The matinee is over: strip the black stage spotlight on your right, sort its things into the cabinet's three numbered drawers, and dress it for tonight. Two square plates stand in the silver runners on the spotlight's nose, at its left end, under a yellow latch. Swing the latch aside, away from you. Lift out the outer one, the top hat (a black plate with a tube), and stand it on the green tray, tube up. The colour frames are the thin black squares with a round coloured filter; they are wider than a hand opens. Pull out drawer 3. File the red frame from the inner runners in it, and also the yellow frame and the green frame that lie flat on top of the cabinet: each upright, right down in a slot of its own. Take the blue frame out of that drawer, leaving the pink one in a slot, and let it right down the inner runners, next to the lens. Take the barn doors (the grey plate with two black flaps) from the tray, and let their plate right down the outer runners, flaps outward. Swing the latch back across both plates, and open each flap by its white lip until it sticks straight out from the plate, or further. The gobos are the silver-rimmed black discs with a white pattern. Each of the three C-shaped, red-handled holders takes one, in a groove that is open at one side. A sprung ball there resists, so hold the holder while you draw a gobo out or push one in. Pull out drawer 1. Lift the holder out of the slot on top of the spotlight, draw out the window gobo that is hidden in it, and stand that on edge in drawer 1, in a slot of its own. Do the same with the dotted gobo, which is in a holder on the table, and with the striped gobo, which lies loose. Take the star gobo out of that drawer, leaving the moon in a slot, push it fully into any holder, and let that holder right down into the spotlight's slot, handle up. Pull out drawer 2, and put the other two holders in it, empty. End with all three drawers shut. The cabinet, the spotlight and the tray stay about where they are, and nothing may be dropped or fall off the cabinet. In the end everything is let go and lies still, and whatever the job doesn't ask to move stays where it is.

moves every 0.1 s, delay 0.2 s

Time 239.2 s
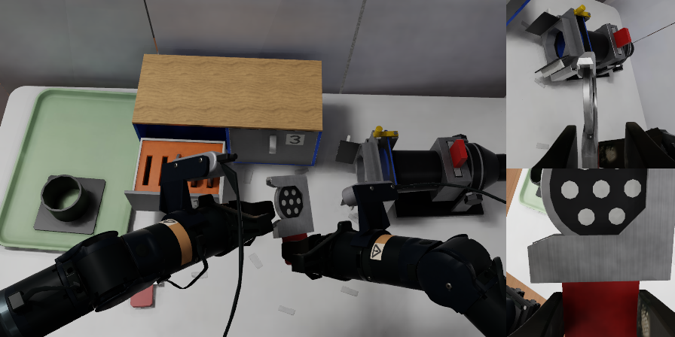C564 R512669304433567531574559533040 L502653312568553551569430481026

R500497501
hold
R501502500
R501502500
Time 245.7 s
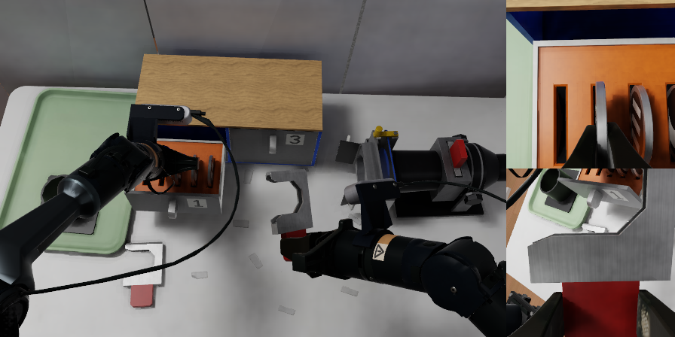C564 R512667305432565534573559534040 L456703355501588547600500496004

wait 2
L500503500
L500506500
L500506500
L500508500
L499508500
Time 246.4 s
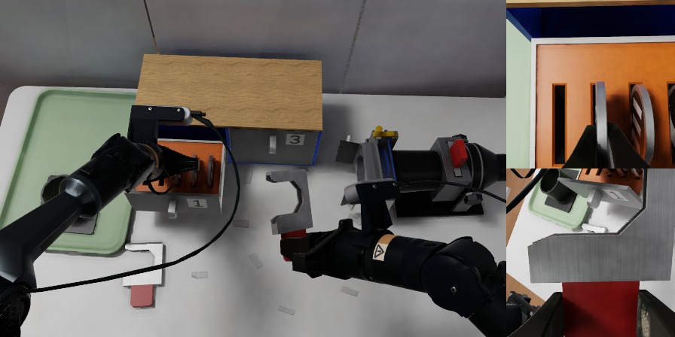C564 R512667305432565534573559534040 L456704355501588547600500497004

L499509500
L499509501
L500509501
L500510501
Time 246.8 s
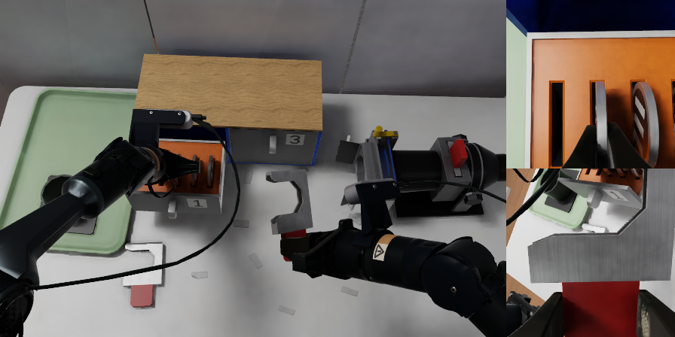C564 R512667305432565534573559534040 L456707355501588547600500497004

L500510500
L500510500
L500509500
L500506500
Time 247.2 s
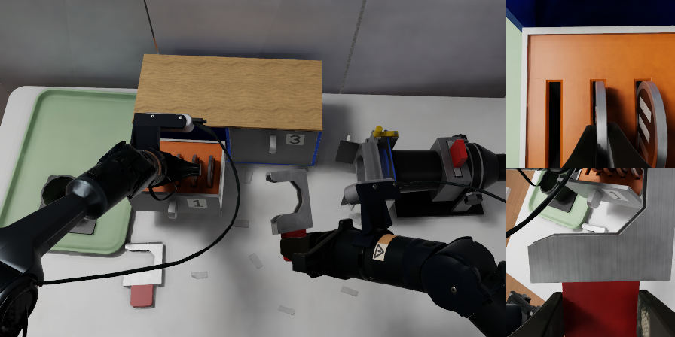C564 R512667305432565534573559534040 L456710355501588547600500497004

L500504500
L499502500
L499502499
L499502499
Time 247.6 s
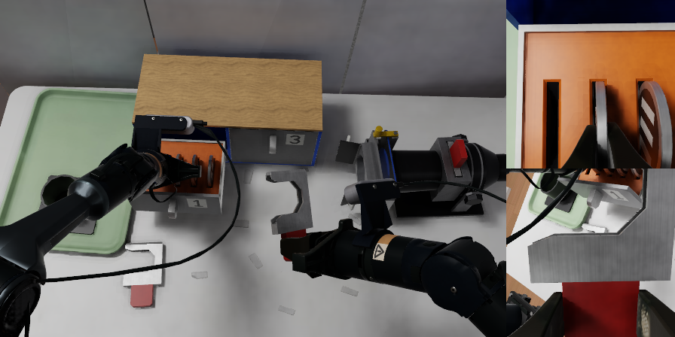C564 R512667305432565534573559534040 L456711355501588547600500497004

L500502499
L500502499
L499502499
L499502499
L500502499
L500502499
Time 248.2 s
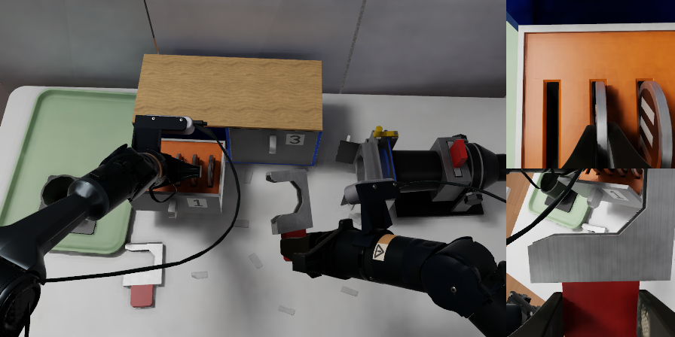C564 R512667305432565534573559534040 L456711355501588548600500497004

L499502499499501500514
L500502499499501500512
L500501499500500500508
L501498501
L501496502
L501496502
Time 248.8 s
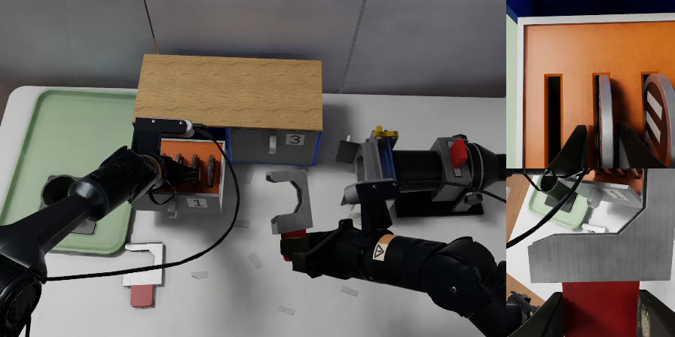C564 R512667305432565534573559534040 L455713355501588547600501496015

L501484500
L500472499
L500461498
L500455497
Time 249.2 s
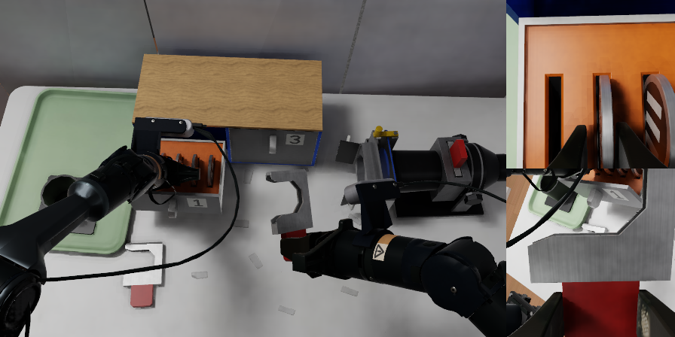C564 R512667305432565534573559534040 L455710355501588547600501497015

L501465493
L502477489
L507491471497501500494
L511498455494501500494
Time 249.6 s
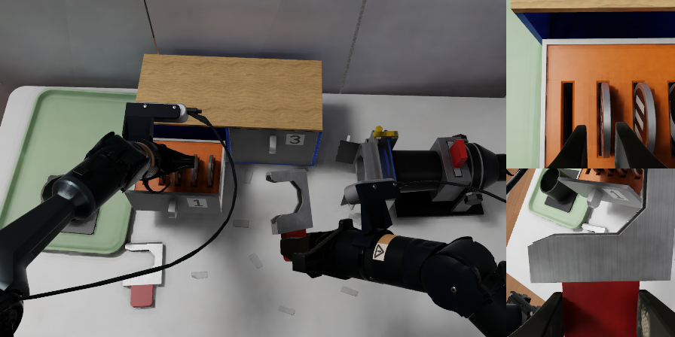C564 R512667305432565534573559534040 L455699354501588548600500498015

L513512438491500500494
L513522431490499500500
L513534440490499500493
L512541452492499500500
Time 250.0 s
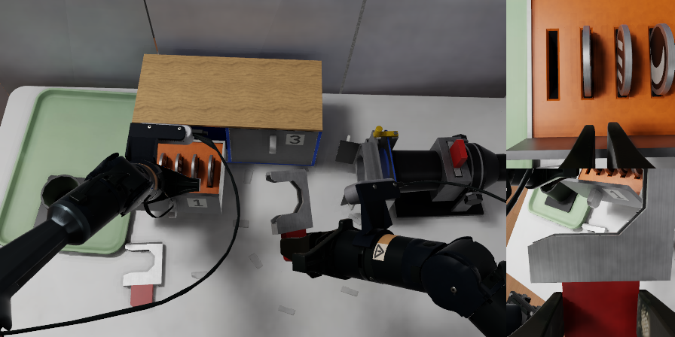C564 R512667305432565534573559534040 L459702337502591541600500496004

L509532476495500500500
L507522495
L505510516
L503504529
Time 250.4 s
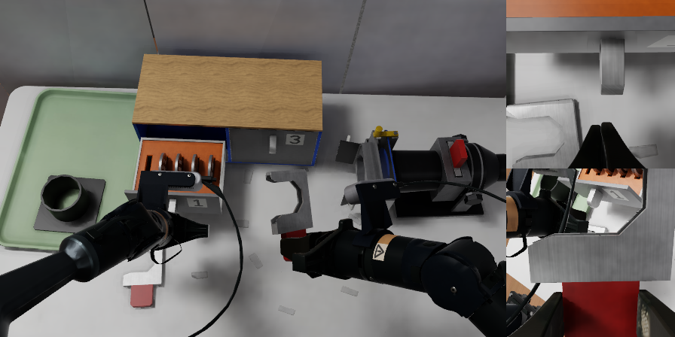C564 R512667305432565534573559534040 L461712325501594534600500498000

L502499540
L502497545
L503495550
L502494552503501500500
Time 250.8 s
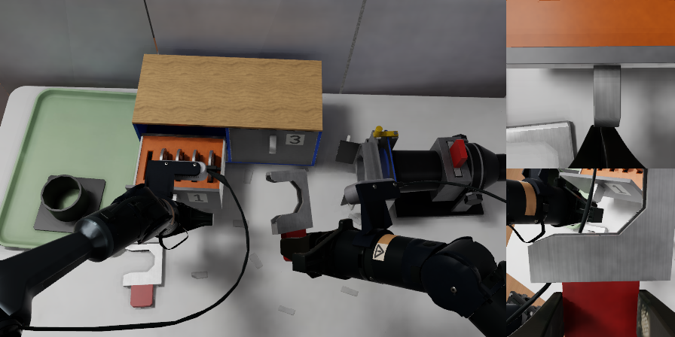C564 R512667305432565534573559534040 L462715335500595533600500498000

L502494551
L502494551
L502494547
L502494543
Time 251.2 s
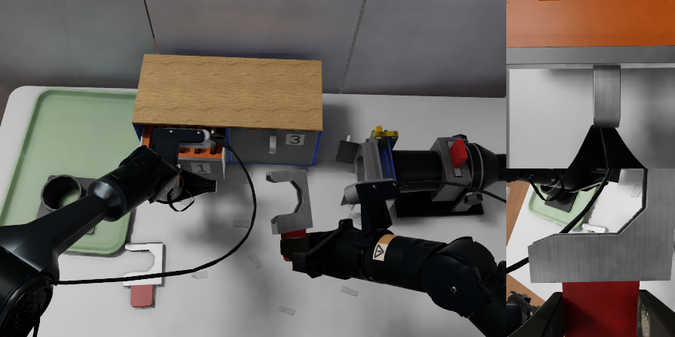C564 R512667305432565534573559534040 L463715350500594533600501497000

L502494534
L502494527
L502494518
L502495513
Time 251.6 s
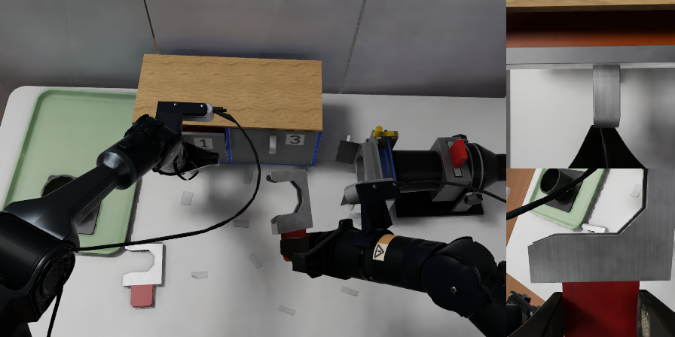C564 R512667305432565534573559534040 L463715361500594533600501497000

L502495509
L502495508
L502495507
L502495506
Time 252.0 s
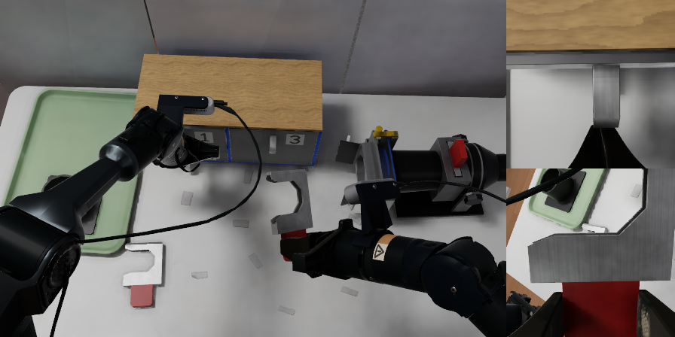C564 R512667305432565534573559534040 L463715363500594533600501497000

L501495506
L501495506
L502495505
L501495504
L501495503
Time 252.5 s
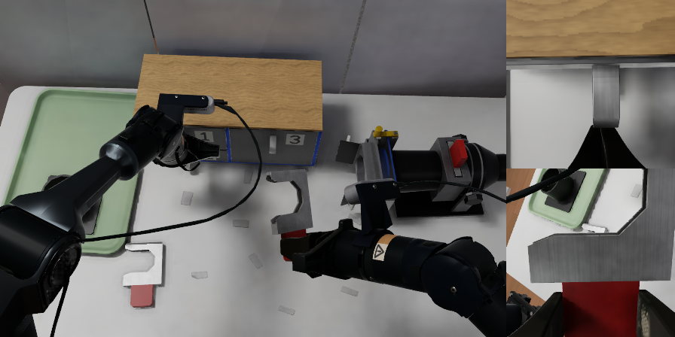C564 R512667305432565534573559534040 L463715363500594533600501497000

L501496503
L501496503
L501497503
L501497503
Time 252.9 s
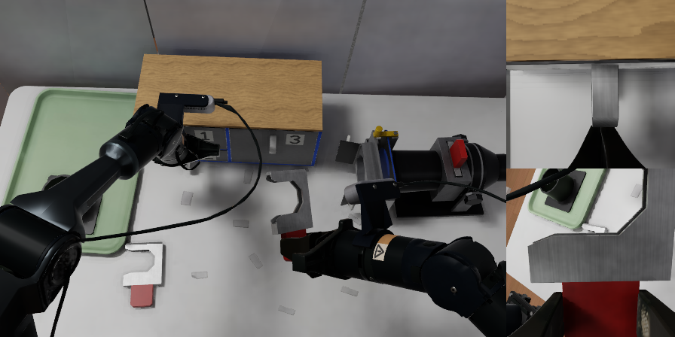C564 R512667305432565534573559534040 L463714363500594533600501497000

L501497502
L501497502
L501497502
L501497502
L501498502
L501498502
L501498502
L501498502
L501498502
L501499491
L501499479
L500501478
L498507477498500500500
L497521481498503496514
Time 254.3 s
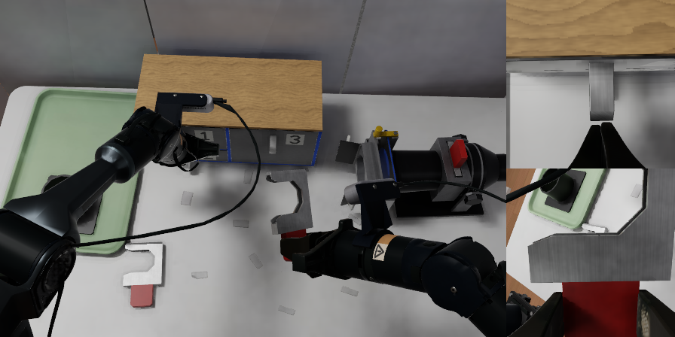C564 R512667305432565534573559534040 L464710363504592539600497496000

L496532484500507490509
L496539489506508488519
L495541493511506487513
L496540495514501495521
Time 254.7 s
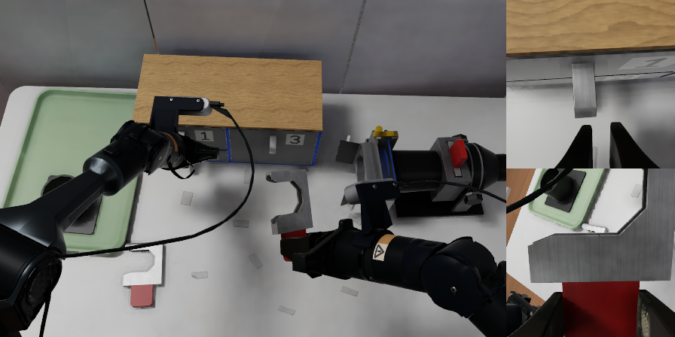C564 R512667305432565534573559534040 L465713363517587547598487489014

L498534496513498499514
L495532492508494504507
L496534487504492510505
L495538485502488516505
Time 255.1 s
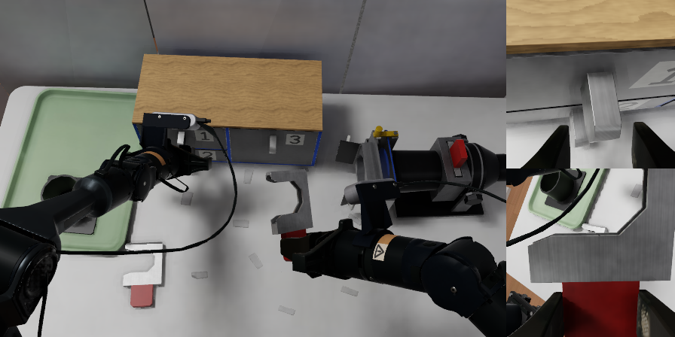C564 R512667305432565534573559534040 L465716368524571566597482485035

L495539482499489516500
L495537479496491513500
L497531479493496507500
L500528480492500504500
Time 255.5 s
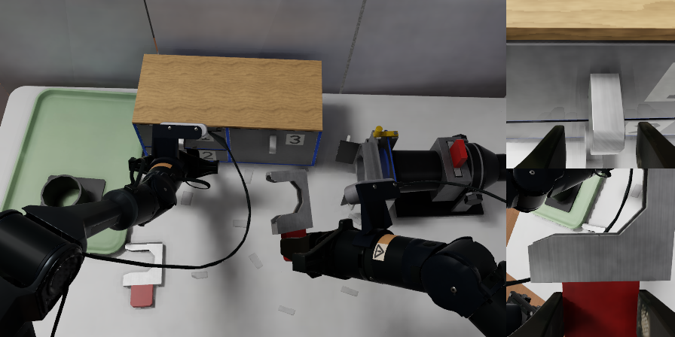C564 R512667305432565534573559534040 L464720369505565576600496497039

L502526481491502502500
L503526481491502501500
L504526481491502500500
L504526481491502500500
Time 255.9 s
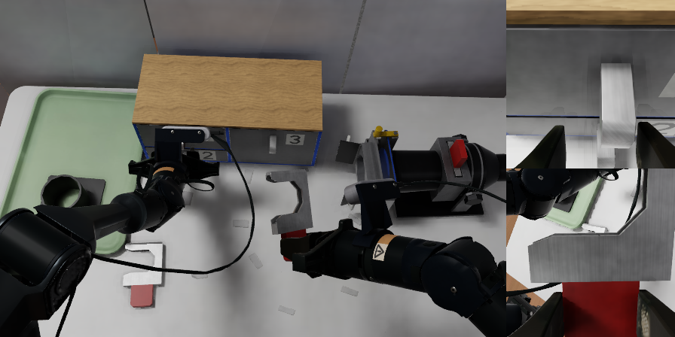C564 R512667305432565534573559534040 L463720369501564576600499499039

L503522483492502500500
L503516487494502500500
L502508493496501499500
L501503497
